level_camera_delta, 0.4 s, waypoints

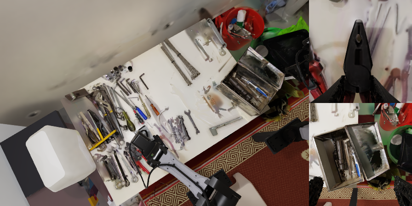R 535 726 289, -24 90 36, 84 1 53, 94. L -20 992 -6, -13 98 16, 81 1 58, 33. Camera 1032, 0 98 19, 100 0 0

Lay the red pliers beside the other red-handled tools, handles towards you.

R500500500500500500501 L502524500498500499467
